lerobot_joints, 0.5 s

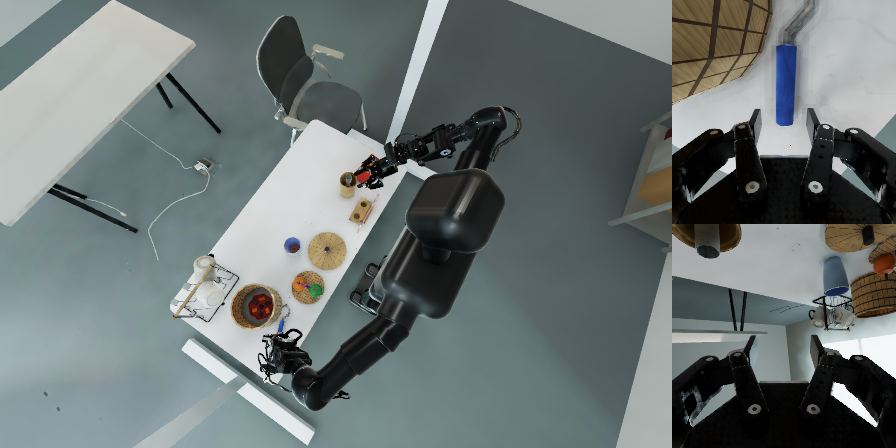R joints 59 -83 -4 119 -98 -7 8, 337 -216 280, 61 61 -51, -66 74 10, 58. L joints -43 58 7 -72 -34 15 16, 292 493 32, 25 10 -96, -90 -35 -27, 50. Camera 147 261 1297, 16 -25 -95, -85 -53 0
{"right_j1.pos": 59.0, "right_j2.pos": -82.9, "right_j3.pos": -3.7, "right_j4.pos": 118.9, "right_j5.pos": -97.8, "right_j6.pos": -7.1, "right_j7.pos": 7.9, "right_grip.pos": 65, "left_j1.pos": -43.4, "left_j2.pos": 58.3, "left_j3.pos": 6.7, "left_j4.pos": -71.6, "left_j5.pos": -33.7, "left_j6.pos": 15.1, "left_j7.pos": 15.5, "left_grip.pos": 57}

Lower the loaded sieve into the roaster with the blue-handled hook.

{"right_j1.pos": 59.0, "right_j2.pos": -82.9, "right_j3.pos": -3.7, "right_j4.pos": 118.9, "right_j5.pos": -97.8, "right_j6.pos": -7.1, "right_j7.pos": 7.9, "right_grip.pos": 65, "left_j1.pos": -42.4, "left_j2.pos": 55.6, "left_j3.pos": 6.7, "left_j4.pos": -67.7, "left_j5.pos": -33.8, "left_j6.pos": 13.7, "left_j7.pos": 15.5, "left_grip.pos": 53}
